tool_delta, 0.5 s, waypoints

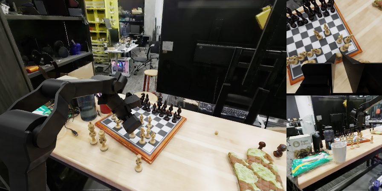R -32 404 474, 44 87 24, 49 -1 -87, 12. Camera 524, 2 48 88, 100 -4 0

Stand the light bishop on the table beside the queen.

R416517478528500452488
